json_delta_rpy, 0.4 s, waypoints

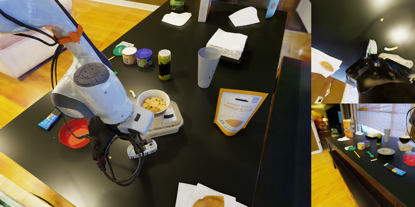R 377 -320 51, 15 -14 -98, 69 73 0, 21. Camera 120 -524 613, 59 32 -74, 42 -90 -5

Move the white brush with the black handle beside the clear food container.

{"arm": {"position": {"x": 1.1, "y": -1.7, "z": 0.1}, "rotation": {"roll": -0.4, "pitch": -0.1, "yaw": 0.1}, "grip": 0.00}}
